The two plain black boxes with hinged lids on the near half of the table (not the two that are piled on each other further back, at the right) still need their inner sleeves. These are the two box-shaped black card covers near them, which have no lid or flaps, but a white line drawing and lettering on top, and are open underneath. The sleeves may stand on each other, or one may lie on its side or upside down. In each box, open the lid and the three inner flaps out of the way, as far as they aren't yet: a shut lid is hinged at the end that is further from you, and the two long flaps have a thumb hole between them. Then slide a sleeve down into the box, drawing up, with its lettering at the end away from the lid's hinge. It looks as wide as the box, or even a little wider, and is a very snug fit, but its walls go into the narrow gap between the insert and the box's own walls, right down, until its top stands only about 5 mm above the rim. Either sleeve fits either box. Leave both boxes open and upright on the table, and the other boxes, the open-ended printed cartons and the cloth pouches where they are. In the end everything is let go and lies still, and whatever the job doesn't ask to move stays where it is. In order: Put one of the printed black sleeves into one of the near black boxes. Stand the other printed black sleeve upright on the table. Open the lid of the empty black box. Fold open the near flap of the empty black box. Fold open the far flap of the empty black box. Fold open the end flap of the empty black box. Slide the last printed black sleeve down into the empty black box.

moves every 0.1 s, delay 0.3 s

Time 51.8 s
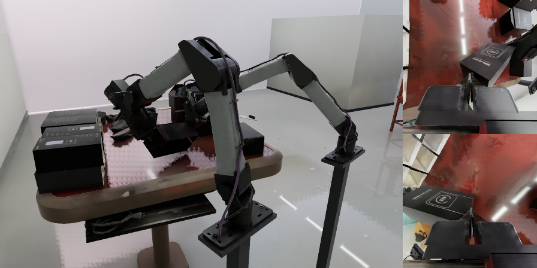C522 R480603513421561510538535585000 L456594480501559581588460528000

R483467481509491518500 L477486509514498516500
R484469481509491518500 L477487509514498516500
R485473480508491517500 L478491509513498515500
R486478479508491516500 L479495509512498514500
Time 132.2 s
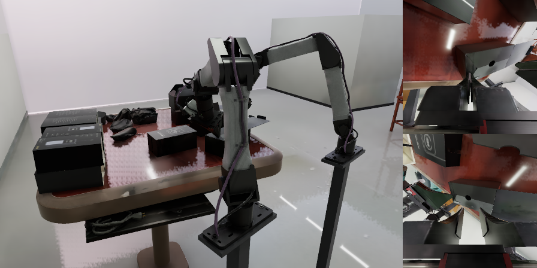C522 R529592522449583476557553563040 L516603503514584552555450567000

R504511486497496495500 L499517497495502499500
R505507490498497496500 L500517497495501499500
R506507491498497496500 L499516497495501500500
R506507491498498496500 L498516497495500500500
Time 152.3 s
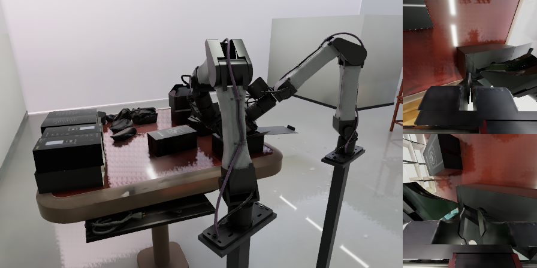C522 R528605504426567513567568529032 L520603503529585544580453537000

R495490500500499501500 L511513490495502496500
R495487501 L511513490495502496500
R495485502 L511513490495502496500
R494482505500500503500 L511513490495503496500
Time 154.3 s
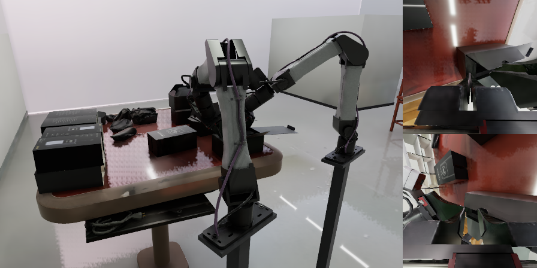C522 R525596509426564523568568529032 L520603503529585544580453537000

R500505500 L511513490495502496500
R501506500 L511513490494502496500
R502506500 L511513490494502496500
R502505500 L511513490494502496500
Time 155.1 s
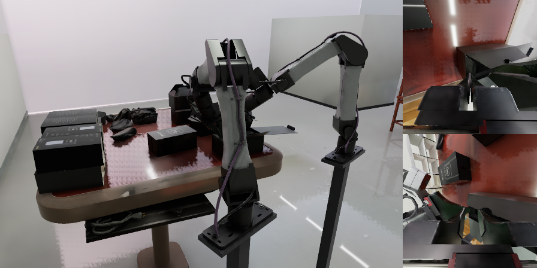C522 R523595509425562523566569529032 L520603503529585544580453537000

R502502500 L511513490494502496500
R499504502502503500500 L511513490494502496500
R496505504505505501500 L511513490494502496500
R492501509507508503500 L511513490495502496500
R488494513508509505500 L511513490495502496500
R487490517508510507500 L511513490494502496500
R486487519508509507500 L511513490494502496500
R489488515506507507500 L511513490494502496500
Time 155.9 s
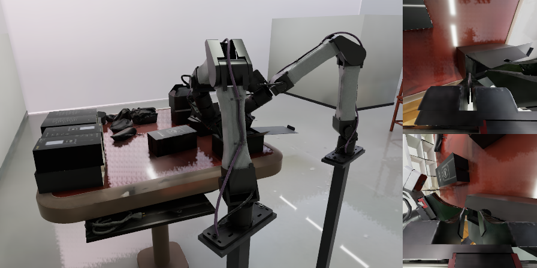C522 R522598510427561529568567530032 L520603503529585544580453537000

R491490513504505506500 L511513490494502496500
R493492512503504505500 L511513490495502496500
R494494513503503504500 L511513490494502496500
R494495512502502503500 L511513490494502496500
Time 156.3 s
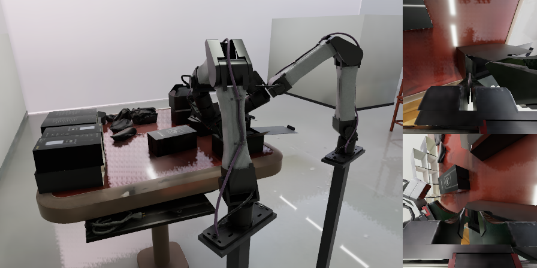C522 R520596514427556538567568529032 L520603503529585544580453537000

R494496512502501502500 L511513490494502496500
R494497514 L511513490495502496500
R495498514 L511513490494502496500
R496497511 L511513490494502496500
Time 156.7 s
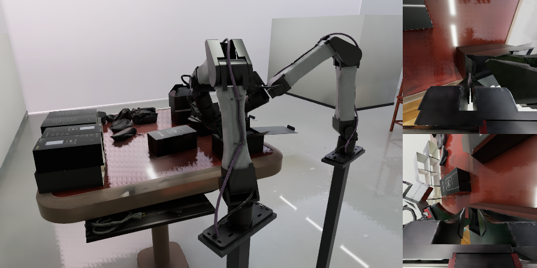C522 R519597515427555539567568529032 L520603503529585544580453537000

R496496508 L511513490494502496500
R497496505 L511513490494502496500
R497496505 L511513490494502496500
R497496505 L511513490494502496500
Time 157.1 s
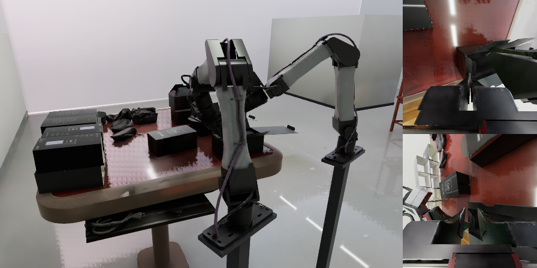C522 R518597517427555541567568528032 L520603503529585544580453537000

R497496505 L511513490494502496500
R497496504 L511513490494502496500
R498497502 L511513490494502496500
R499498500 L511513490494502496500
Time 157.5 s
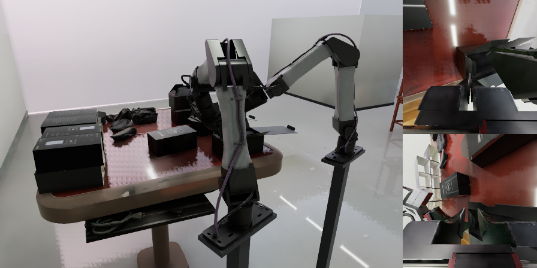C522 R518597518427554541567569529032 L520603503529585544580453537000

R499500498 L511513490494502496500
L511513490494502496500
L511513490494502496500
L511513490494502496500
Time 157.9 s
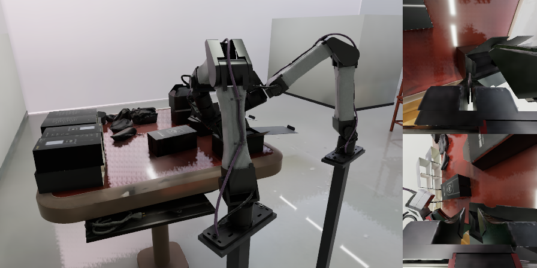C522 R517596519426553541566569530032 L520603503529585544580453537000

L511513490494502496500
R511498491500500497508 L504492494498501499540
R521496483500500494508 L498471499501499502540
R532487486499498490505 L493465502507496509540
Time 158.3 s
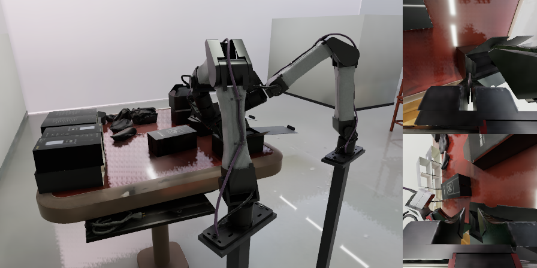C522 R517596519426553541566569530032 L520603503529585544580453537000

R540476492498497487500 L484464502512491517514
R549475499498496484500 L485466503517489519509
R553481501498494481500 L489466507523489517500
R560499503498493478500 L496475510523490513500
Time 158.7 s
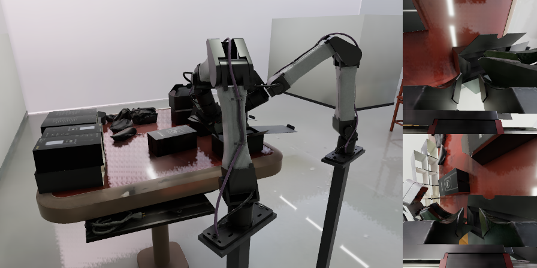C522 R522594515428558538570565531040 L520601503524586545582457537050

R565513503498492476500 L498484510522491509500
R551514500499494481500 L499481513519493505500
R537512496499496486500 L499473515516495502500
R526511493499497490500 L501468517515497501500
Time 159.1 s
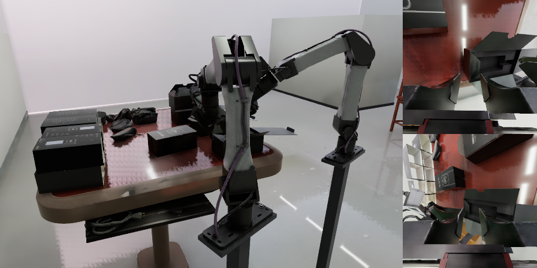C522 R534588518435568534576555534040 L516603500506584553586468540051

R521510494499498492500 L503469514513498500500
R519507495499499494500 L505471511511499499500
R517506496499499495500 L506471510510500498500
R515505497499499496500 L505473508509500498500
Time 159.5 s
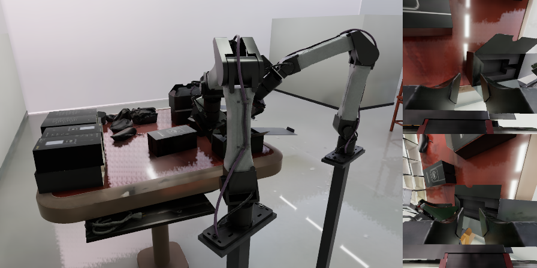C522 R539590518439573532579550536040 L515604501501582558586469541051

R511504498 L503478506507500499500
R506504499 L502486505505500499500
R503503500 L502494503
L502498502
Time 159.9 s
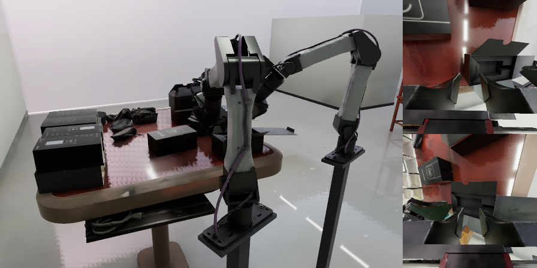C522 R543591517441575531580547537040 L515598503501577563585466540051

L502499501
hold
hold
hold
